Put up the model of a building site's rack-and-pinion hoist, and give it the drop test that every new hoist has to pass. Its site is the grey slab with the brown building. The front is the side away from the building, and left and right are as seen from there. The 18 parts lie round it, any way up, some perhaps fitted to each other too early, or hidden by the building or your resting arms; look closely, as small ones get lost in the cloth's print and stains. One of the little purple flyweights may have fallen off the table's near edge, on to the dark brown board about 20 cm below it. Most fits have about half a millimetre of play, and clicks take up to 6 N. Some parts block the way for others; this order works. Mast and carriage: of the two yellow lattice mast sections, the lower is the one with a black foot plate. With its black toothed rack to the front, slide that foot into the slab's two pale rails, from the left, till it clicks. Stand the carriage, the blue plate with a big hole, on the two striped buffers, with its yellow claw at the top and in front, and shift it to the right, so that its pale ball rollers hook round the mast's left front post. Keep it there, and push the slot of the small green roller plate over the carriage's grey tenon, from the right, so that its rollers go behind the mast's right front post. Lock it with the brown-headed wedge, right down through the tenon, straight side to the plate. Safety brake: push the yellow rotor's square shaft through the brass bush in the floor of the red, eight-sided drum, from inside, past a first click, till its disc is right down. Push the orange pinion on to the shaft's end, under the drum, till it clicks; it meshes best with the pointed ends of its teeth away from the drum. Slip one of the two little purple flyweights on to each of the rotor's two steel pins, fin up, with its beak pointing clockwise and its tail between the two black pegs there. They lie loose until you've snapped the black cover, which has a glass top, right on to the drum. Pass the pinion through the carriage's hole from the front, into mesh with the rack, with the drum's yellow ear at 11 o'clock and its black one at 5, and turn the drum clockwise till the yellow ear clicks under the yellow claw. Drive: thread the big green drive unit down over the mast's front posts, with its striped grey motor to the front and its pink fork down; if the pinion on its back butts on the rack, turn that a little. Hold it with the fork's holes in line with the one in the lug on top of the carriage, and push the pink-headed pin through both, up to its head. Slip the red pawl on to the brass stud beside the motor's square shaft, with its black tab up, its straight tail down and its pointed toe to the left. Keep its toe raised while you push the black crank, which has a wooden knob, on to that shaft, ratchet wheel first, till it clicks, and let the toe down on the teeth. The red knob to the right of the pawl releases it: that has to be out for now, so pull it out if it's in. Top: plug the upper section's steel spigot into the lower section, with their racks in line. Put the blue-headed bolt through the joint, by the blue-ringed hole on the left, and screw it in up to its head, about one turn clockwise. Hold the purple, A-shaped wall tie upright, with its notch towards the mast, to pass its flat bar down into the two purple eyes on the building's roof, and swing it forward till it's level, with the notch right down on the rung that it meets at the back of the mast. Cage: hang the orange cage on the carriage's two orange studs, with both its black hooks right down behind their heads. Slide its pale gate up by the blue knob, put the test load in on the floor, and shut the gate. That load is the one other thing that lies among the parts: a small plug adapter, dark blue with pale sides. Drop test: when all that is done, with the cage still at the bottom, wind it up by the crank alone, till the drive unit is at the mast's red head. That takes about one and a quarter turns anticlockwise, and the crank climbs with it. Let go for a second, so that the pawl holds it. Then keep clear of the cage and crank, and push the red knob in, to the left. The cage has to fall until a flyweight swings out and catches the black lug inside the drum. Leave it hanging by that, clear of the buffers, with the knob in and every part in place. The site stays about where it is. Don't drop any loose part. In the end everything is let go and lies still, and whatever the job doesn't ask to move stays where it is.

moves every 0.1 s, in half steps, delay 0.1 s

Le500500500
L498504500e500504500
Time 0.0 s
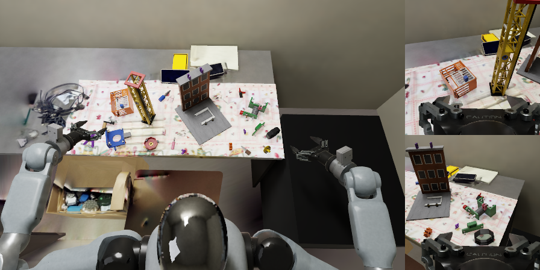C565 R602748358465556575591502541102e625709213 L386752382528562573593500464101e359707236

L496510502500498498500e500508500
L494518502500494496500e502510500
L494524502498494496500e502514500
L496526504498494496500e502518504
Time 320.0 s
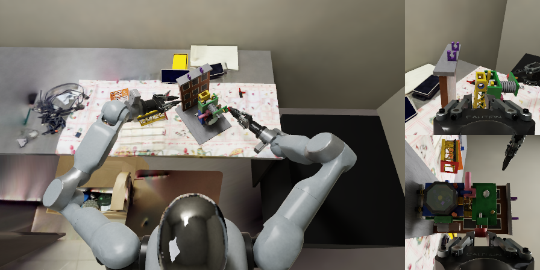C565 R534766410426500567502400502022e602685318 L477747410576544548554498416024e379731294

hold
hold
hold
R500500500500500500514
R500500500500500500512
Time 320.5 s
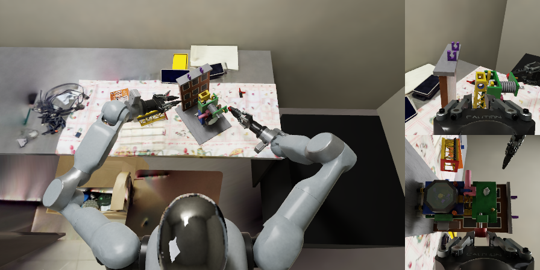C565 R534766410426500567501400501022e602685318 L477747410576544548554498416024e379731294

R500500500500500500510
hold
hold
hold
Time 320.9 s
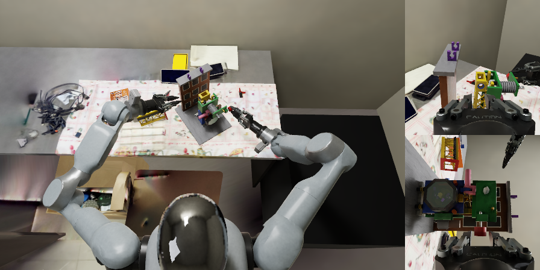C565 R535766410426500568501400501032e603685318 L477747410576544548554498416024e379731294

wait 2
R517502483
R536502468500500498500
R541508489501500482500
R529508516502498468500
R522504533506498464500
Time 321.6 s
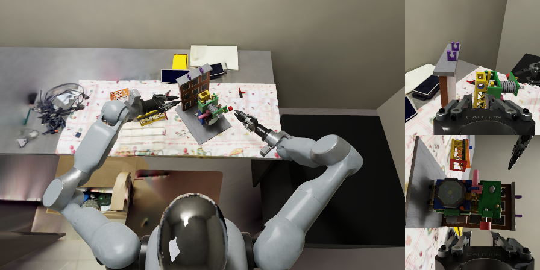C565 R541768407426507567493400502032e605682315 L477747410576544548554498416024e379731294

R520510533505498462500
R518516533503498462500e488468501
R516514535504500464500e486472501
R516514537504500464500
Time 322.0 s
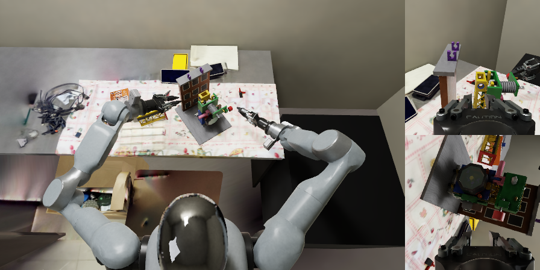C565 R546772414430526567465406499032e602675316 L477747410576544548554498416024e379731294

R512516537504498464500
R515518539504498464500
R515522539503498462500
R513524539503498462500
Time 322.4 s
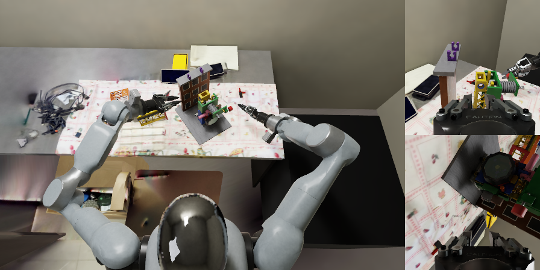C565 R549777421439542567442419498032e595670319 L477747410576544548554498416024e379731294

R513524539504498464500
R513526541504498464500e461494521
R513526541503498462500e459498521
R507528542504498464500
